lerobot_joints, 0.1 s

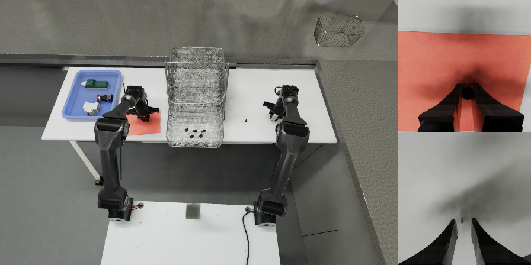R joints -12 130 -105 0 66 17, 455 -397 29, 4 -2 -100, -50 -86 0, 17. L joints -4 128 -95 -1 62 -11, 435 259 16, -1 0 -100, 12 -99 0, 14. Camera -161 -27 978, 48 1 -88, 3 -100 0
{"right_j1.pos": -12.0, "right_j2.pos": 130.5, "right_j3.pos": -104.6, "right_j4.pos": 0.5, "right_j5.pos": 66.1, "right_j6.pos": 17.4, "right_grip.pos": 17, "left_j1.pos": -4.4, "left_j2.pos": 128.3, "left_j3.pos": -95.1, "left_j4.pos": -1.2, "left_j5.pos": 62.4, "left_j6.pos": -10.9, "left_grip.pos": 14}

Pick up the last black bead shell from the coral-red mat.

{"right_j1.pos": -12.0, "right_j2.pos": 130.5, "right_j3.pos": -104.6, "right_j4.pos": 0.5, "right_j5.pos": 66.1, "right_j6.pos": 17.4, "right_grip.pos": 16, "left_j1.pos": -4.2, "left_j2.pos": 128.1, "left_j3.pos": -95.0, "left_j4.pos": -1.2, "left_j5.pos": 62.0, "left_j6.pos": -9.2, "left_grip.pos": 10}
